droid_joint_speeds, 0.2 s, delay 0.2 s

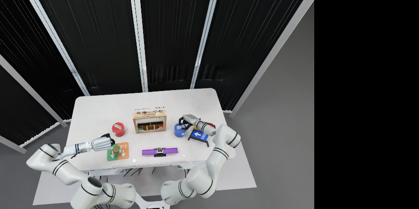R joints 53 -70 -15 -68 -92 53 54, 434 -234 86, -31 74 -60, 92 38 -1, 14, tips -14 99 104, -32 114 132, -29 87 77, -41 86 60, -60 81 54. L joints -43 -62 16 -68 130 90 42, 346 249 164, 52 -10 -85, -20 -98 0, 19, tips 16 96 109, 41 113 136, 36 84 80, 49 85 63, 64 81 53. Camera -121 -46 1233, 55 -2 -83, -6 -100 -1

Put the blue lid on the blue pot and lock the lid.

[0.04, -0.05, -0.08, 0.15, -0.19, 0.13, 0.13, 1.00, 0.000, 0.000, 0.000, 0.000, 0.000, 0.000, 0.000, 0.000, 0.000, 0.000, 0.000, 0.000, 0.000, 0.000, 0.000, 0.00, 0.00, 0.00, 0.00, 0.00, 0.00, 0.00, 0.77, 0.000, 0.000, 0.000, 0.000, 0.000, 0.000, 0.000, 0.000, 0.000, 0.000, 0.000, 0.000, 0.000, 0.000, 0.000]
